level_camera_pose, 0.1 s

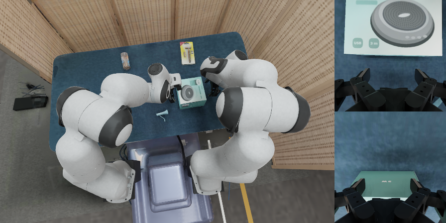R 248 984 456, -25 97 -5, 17 -1 -99, 85. L 28 997 426, 26 96 4, 16 0 -99, 85. Camera 1074, 0 95 30, 100 1 0
R562746364475597495517499401085 L507749357526596504516500401085

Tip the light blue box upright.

R564735367477597495525501403085 L502744350526596504516500401045
